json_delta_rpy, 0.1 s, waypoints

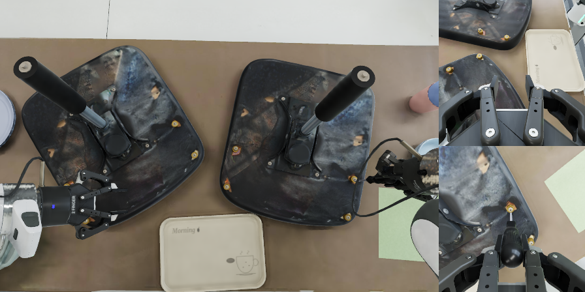R 480 -381 221, -2 1 -100, -68 -73 1, 26. L 422 224 231, 5 -73 -68, -100 -7 0, 45. Camera 450 15 874, 15 -1 -99, 1 -100 1

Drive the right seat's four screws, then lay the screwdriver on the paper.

{"right": {"position": {"x": 3.8, "y": -3.3, "z": 4.9}, "rotation": {"roll": -0.1, "pitch": -1.0, "yaw": 2.4}, "grip": 0.00}, "left": {"position": {"x": 1.0, "y": 0.4, "z": -0.8}, "rotation": {"roll": -0.6, "pitch": -0.1, "yaw": 0.3}, "grip": 0.52}}
